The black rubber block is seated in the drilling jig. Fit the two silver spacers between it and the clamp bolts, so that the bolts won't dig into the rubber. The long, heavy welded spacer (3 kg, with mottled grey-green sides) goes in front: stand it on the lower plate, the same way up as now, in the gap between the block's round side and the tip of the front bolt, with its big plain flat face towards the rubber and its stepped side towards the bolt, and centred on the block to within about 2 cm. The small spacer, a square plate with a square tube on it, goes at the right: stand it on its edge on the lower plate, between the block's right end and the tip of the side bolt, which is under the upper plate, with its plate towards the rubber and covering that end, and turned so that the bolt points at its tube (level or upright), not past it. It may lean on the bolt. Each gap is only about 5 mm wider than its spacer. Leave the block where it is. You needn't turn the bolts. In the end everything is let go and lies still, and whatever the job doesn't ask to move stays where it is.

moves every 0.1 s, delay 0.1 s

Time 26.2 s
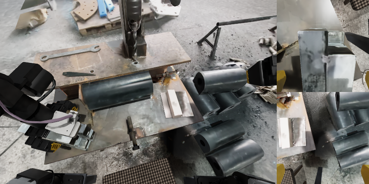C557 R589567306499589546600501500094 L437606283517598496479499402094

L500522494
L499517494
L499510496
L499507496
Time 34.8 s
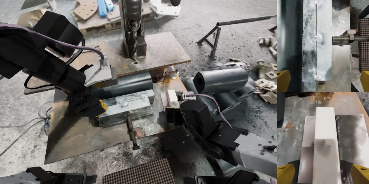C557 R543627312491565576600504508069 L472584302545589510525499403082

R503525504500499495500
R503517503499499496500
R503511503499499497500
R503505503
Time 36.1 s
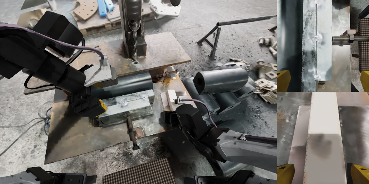C557 R544636313493565576600500509069 L472584302545589510525499403082

hold
hold
R499499500500500500460
R499499500500500500460
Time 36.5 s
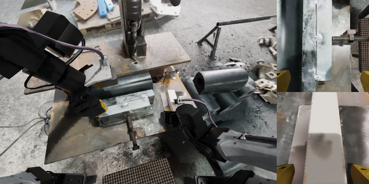C557 R544636313493565576600500509058 L472584302545589510525499403082

R500499501501500500460
R498499500500499501463
R499495500500499501463
R500490500500499502463
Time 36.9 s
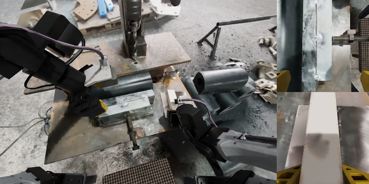C557 R544636314493565576600500509038 L472584302545589510525499403082

R499478500499500506490
R497466501498500510490
R492454504497501520490
R486444509497503530490
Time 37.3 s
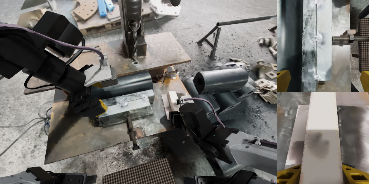C557 R546634310492570571599501510038 L472584302545589510525499403082

R479437512496505542490
R474432514496506550490
R471430513495505554490
R467428511493503557490
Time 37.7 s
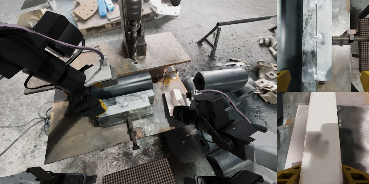C557 R547625310477573564595530500038 L472584302545589510525499403082

R463433508492501558490
R460437504491499559490
R458446500490497559490
R459453497489496559490
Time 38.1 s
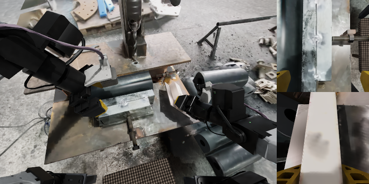C557 R542615313450561562569571486039 L472584302545589510525499403082

R465462495489496553490
R471467494488496548490
R477471494490496538490
R482474495492495530490
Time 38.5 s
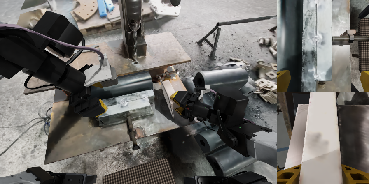C557 R533611313428535559527594477038 L472584302545589510525499403082

R487475496496495520490
R490476498499495512490
R492477498502496508490
R493478499504496506490
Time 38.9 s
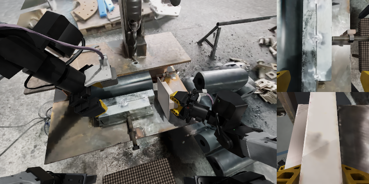C557 R530610313423527557510594469038 L472584302545589510525499403082

R494478500505496505490
R494478499505495504490
R494479500506496504490
R495480502507497503490
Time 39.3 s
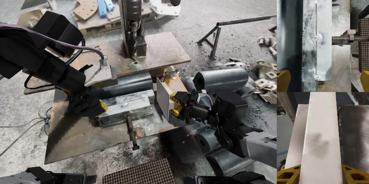C557 R530609312421527555508594466038 L472584302545589510525499403082

R497481504507498502490
R498483504507499501490
R499485504506500500490
R500486505506500500490
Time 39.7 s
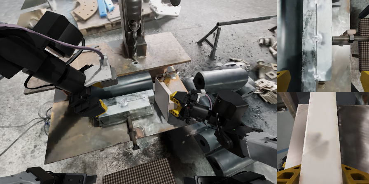C557 R529608311419525554507594467038 L472584302545589510525499403082

R500487506506501500490
R500491505504501500490
R500495503503501499490
R501497502
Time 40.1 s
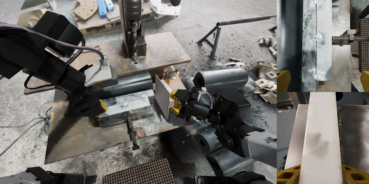C557 R529605312419522554506595470038 L472584302545589510525499403082

R501499502
R501500502
R501502501
R501502501
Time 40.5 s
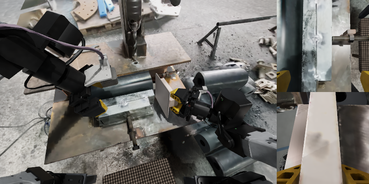C557 R529604312419521555507596472038 L472584302545589510525499403082

hold
hold
hold
hold
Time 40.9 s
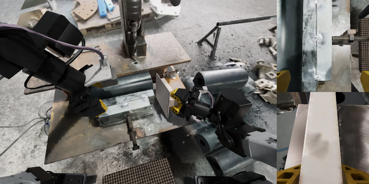C557 R529605313420522556507596472038 L472584302545589510525499403082

R498502500501498501490
R495504500501498501490
R490510501502495502490
R487520500501493502490
R484528501499492501490
R483530500497492501490
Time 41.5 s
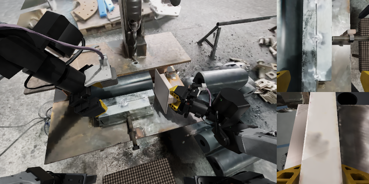C557 R527603315418515556505598481038 L472584302545589510525499403082

R485526505497494501490
R487521510498495501490
R489518514498497501490
R489518514498497501490
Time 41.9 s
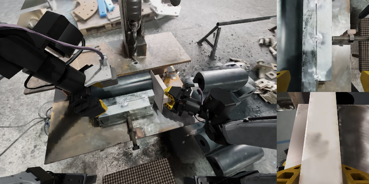C557 R524609319416513553504599484038 L472584302545589510525499403082

R488518518498498501490
R486518525498499502490
R485518532498501502490
R486518541498505502490
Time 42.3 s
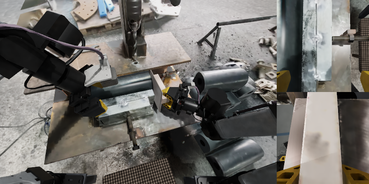C557 R523611320412509547505599489038 L472584302545589510525499403082

R500500500500500500490
R500500500500500500490
R501498479500496500490
R498501485500496500490
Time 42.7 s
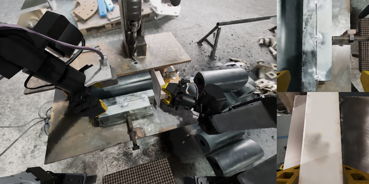C557 R523611325414509550504599489038 L472584302545589510525499403082

R499501487
R499501487
R499502485501496500490
R500503482500496500490
R500506480499494501490
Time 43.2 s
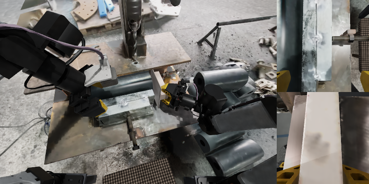C557 R522611324413509548504599489039 L472584302545589510525499403082

R501509480499493501490
R501510482498493501490
R500512485498493501490
R500512488498494500490
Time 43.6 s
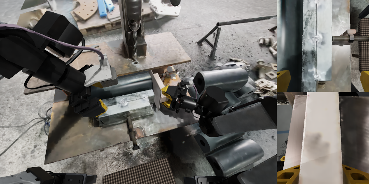C557 R522611321411507545503599490039 L472584302545589510525499403082

R500512488498495500490
R499511489497496500490
R499511489497496499490
R499511489497496499490
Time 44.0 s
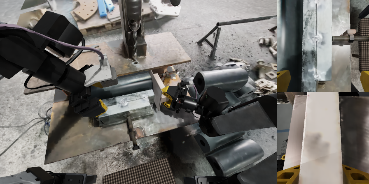C557 R522611321410506544502600490039 L472584302545589510525499403082

R500511489497496500490
R500511490497496500490
R499510491497497499490
R499509493496498499490
R499509494496498499490
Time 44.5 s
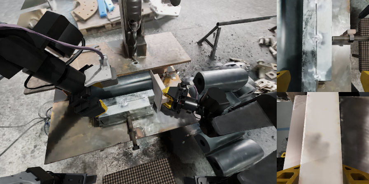C557 R523611320410506543502600492039 L472584302545589510525499403082

R499508494496498500490
R499507495497499500490
R498506496497499500490
R498505498
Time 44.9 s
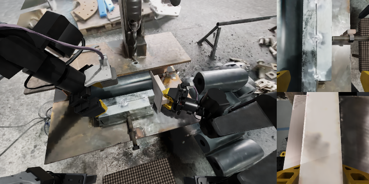C557 R523612319410506542503600491039 L472584302545589510525499403082

R498503499
R498503499
R498503499
R499503499
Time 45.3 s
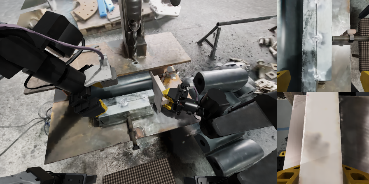C557 R523613319410506542503600491038 L472584302545589510525499403082

R498502499
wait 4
R499499501
R498500503
R497502507
R495503511
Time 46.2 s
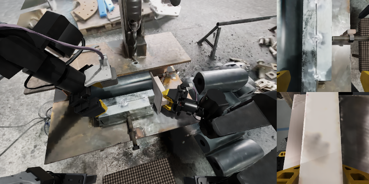C557 R523614319409507542503599489038 L472584302545589510525499403082

R494503517
R493501522
R492502527502500501490
R492503529502501501490
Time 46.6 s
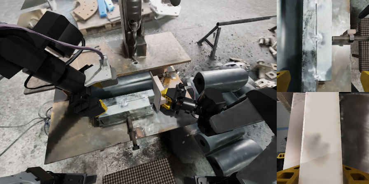C557 R522615322409507541503599489038 L472584302545589510525499403082

R492504530503502501490
R492504531503503501490
R492504532503503501490
R492505533503503501490
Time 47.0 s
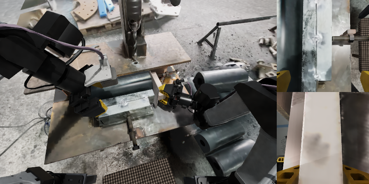C557 R520616328408504539501600493038 L472584302545589510525499403082

R493505532503504501490
R500500500500500500490
R500500500
R502499492
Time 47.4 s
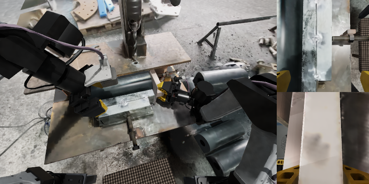C557 R519617331407502538501600496038 L472584302545589510525499403082

R502499492
R502499493
R502499494
R501499495
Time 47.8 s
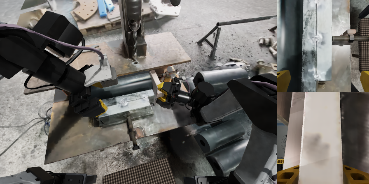C557 R519617330408502538501600496038 L472584302545589510525499403082

R501499497
R501499498
hold
hold
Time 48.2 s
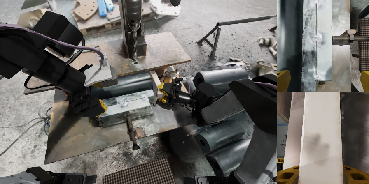C557 R520616329408503539501600495038 L472584302545589510525499403082

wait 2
R500499501
R501499502
R501499504500501500490
R502499506
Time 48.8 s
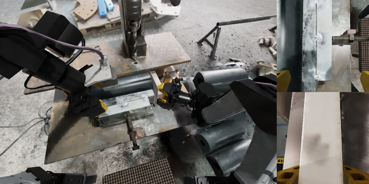C557 R520616329408503539501600495038 L472584302545589510525499403082

R501499511
R500500515501502500490
R499500520
R497500525502502501490
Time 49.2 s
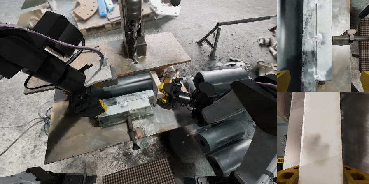C557 R520616329408503538502600495038 L472584302545589510525499403082

R496501529502503501490
R496502531503504501490
R497502530503504501490
R497502528503505501490
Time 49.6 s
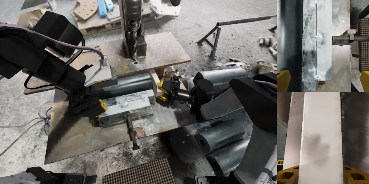C557 R519616332407503536501600494039 L472584302545589510525499403082

R498503524503505500490
R499503522503506500490
R499502521503506500490
R499502521502506500490
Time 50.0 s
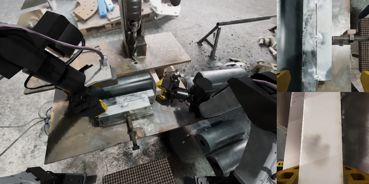C557 R518616334407503535501600495039 L472584302545589510525499403082

R499502521502506500490
R499502521503506500490
R500502520503506500490
R500502520503506500490
R500502518502506500490
R501502517502506500490
R500502517502506500490
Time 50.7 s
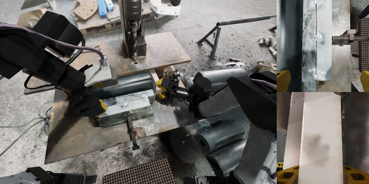C557 R518616335406502535501600495039 L472584302545589510525499403082

R500502517502506500490
R501502517502506500490
R501502517502506500490
R501502517502506500490
R501502517502506500490
R501502517502506500490
R501502517502506500490
R501502517502506500490
R502502515502506500540
R503502514502506500540
R505503512502506500536
R508507509500506500506
